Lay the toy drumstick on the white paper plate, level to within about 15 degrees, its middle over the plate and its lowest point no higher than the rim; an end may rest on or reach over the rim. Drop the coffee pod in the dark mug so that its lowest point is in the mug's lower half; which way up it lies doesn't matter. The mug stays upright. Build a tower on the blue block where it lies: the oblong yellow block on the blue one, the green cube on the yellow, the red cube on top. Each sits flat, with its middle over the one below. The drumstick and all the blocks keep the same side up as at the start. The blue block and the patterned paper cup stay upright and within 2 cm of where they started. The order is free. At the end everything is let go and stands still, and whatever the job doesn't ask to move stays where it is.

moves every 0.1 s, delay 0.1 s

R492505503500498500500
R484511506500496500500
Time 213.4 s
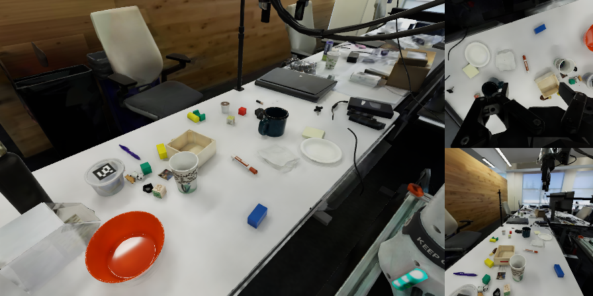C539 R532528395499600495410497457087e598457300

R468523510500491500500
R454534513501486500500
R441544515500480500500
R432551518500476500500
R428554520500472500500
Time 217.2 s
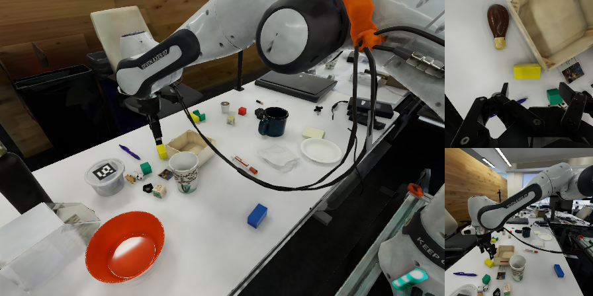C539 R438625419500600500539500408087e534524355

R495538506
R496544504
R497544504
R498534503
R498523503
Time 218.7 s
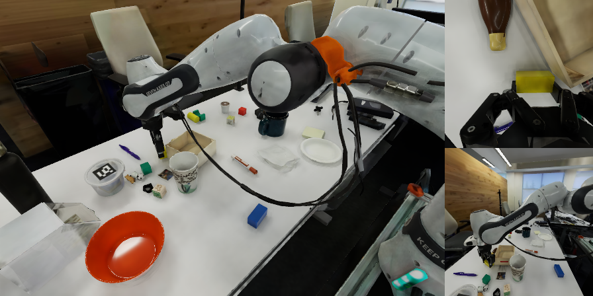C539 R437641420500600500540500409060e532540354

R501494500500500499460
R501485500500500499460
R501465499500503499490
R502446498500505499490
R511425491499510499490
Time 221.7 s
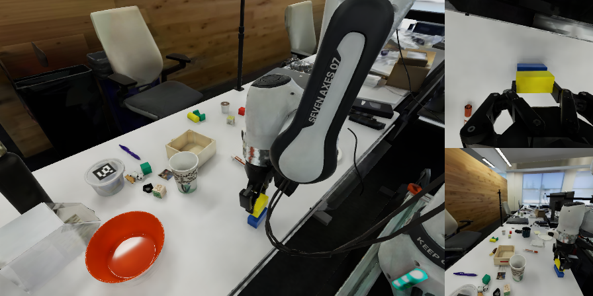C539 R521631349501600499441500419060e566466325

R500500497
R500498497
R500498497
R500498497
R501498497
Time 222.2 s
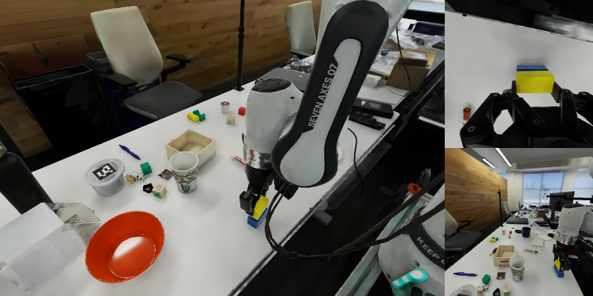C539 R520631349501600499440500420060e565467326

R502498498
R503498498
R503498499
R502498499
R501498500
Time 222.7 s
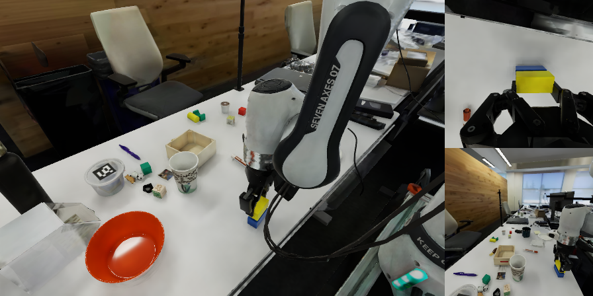C539 R521631348501600499439500421060e565467326

R501497500
R500497500
R500498500
hold
hold
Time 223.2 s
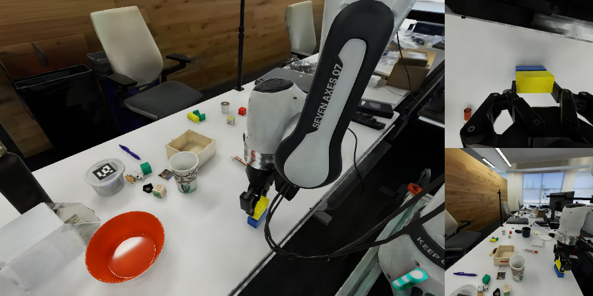C539 R521631349500600500439500421060e565466325

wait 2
R500504501
R499508502
R499509502
R499510501
R498509501
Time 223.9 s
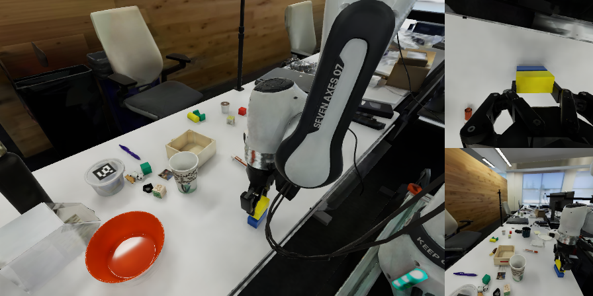C539 R521631349500600500440500420060e565466325

R497509501
R497508501
R497507501
R497507501
R497505502
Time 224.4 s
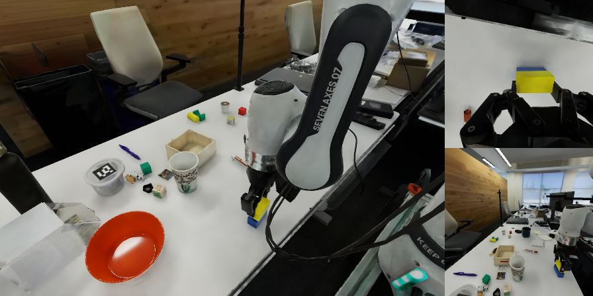C539 R521632348500600500439500420060e564467326

R497504502
R498503501
R499501500500500500526
R500500500500500500526
R501499499500500500526
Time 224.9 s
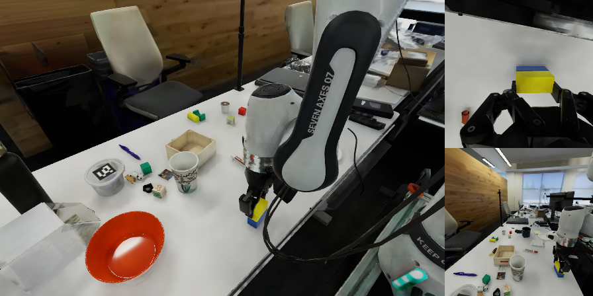C539 R520634349500600500439500421067e562468327

R501499499500500500520
R503490498500500500511
R505481497
R500468499500498500500
R496456502500497500500
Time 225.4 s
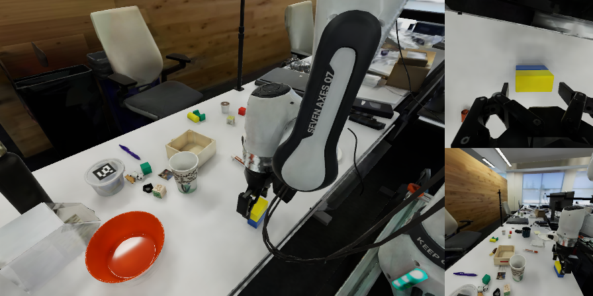C539 R519632349500600500440500420087e564467326

R479452513500491500500
R462453524500486499500
R445459533500480499477
R435466537499476498477
R429474538498473498480
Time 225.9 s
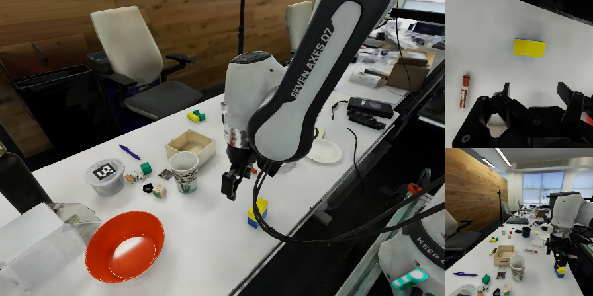C539 R506618356499600502451501413079e569464322

R426481538497471498490
R425487539497468497500
R423490540497467497500
R422491540497466497500
R421490540497465497500
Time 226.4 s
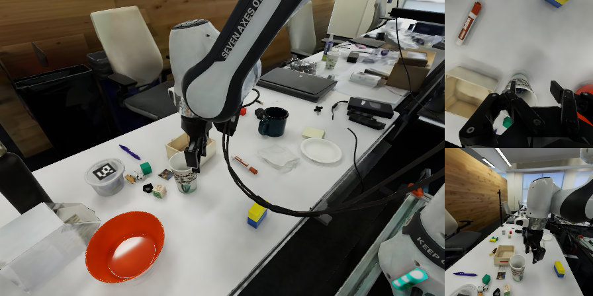C539 R476608372499600503489503401063e560471330

R419493541497465498500
R418495541497466498500
R417506542496467498500
R416516542496468498500
R424535538496471498500
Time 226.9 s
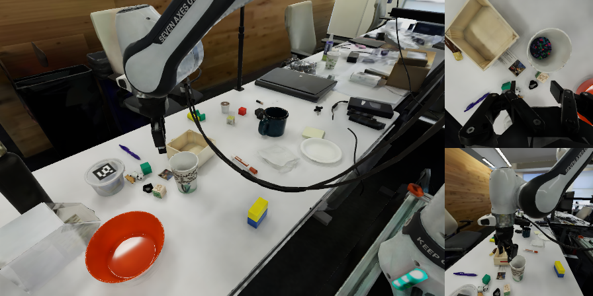C539 R448606388499600503530503405063e546487340

R431550533496473499500
R448560523496478499500
R461562516496481499500
R475553509496487499500
R484542506497491500500
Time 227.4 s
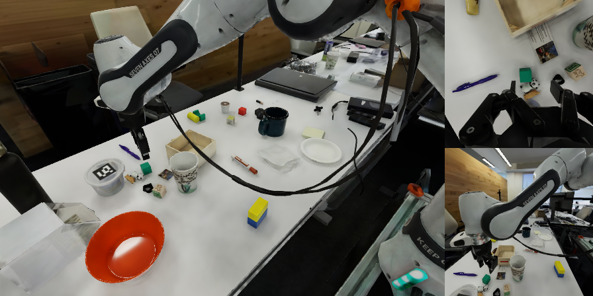C539 R432624396500600502552502414063e533511348

R493526502497495500500
R499514500497496500500
R500503499498497500500
R499497499498497501500
R498495499498497501500
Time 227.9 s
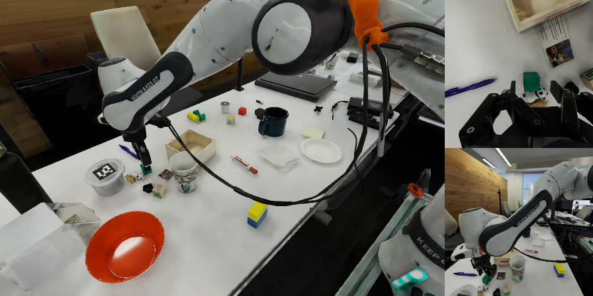C539 R431635397501600502555501416063e530523349

R498495499498497501500
R499496499498497501500
R499496499498497501500
R499496498498498501500
R500497498
R501498498
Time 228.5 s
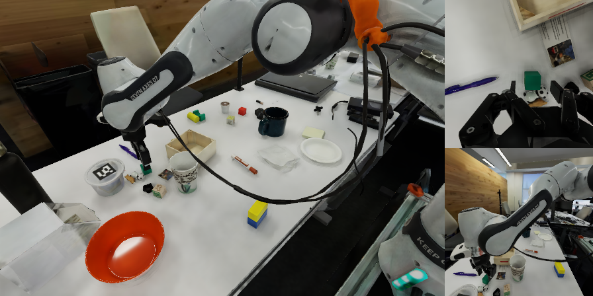C539 R430634397500600502557501418063e530522349

R502498499
R502499499
R502499499
R501499498
R501500497
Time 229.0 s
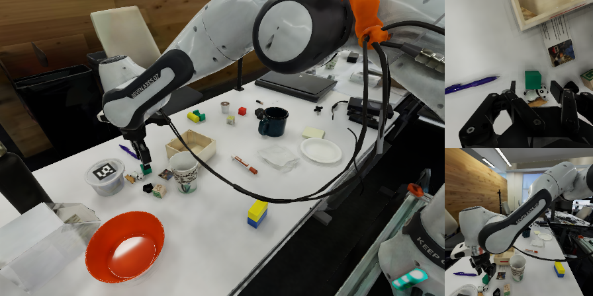C539 R430634397500600501557501418063e531522350

R501500497
R502500498
R502500499
R502500499
R502500499
R502499499
hold
R501499500
R501498500
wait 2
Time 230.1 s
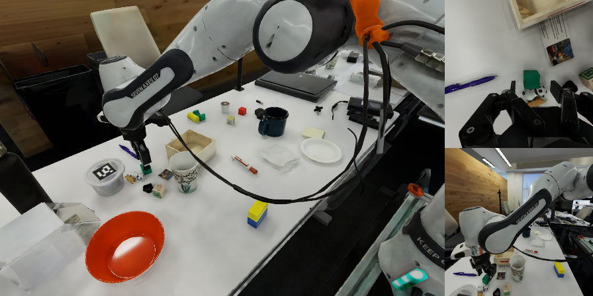C539 R430634396500600500557500418063e531522350

hold
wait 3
R498509504
R496517506500499500500
R496522506
R494527506
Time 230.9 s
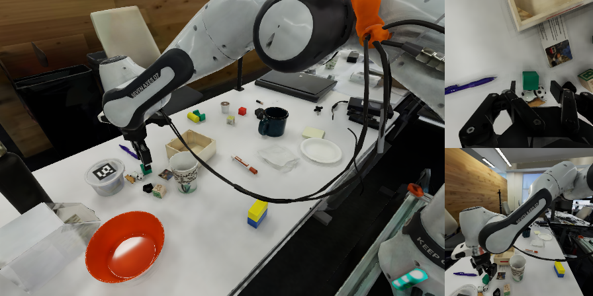C539 R431635396501600500557499418063e531523350

R494524505
R493519504
R493513504
R493508504
R492506504
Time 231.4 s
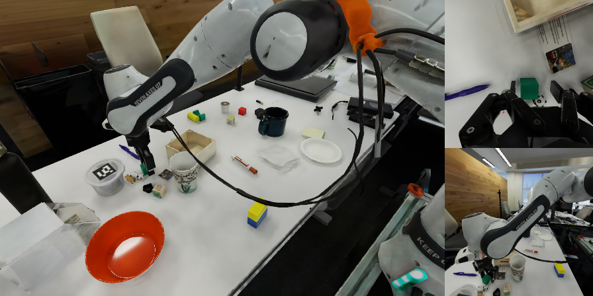C539 R433640396502600498557497418063e530525350

R492506504
R492506504502499502460
R492507504502499502460
R492507504502499502460
R492507504502499502460
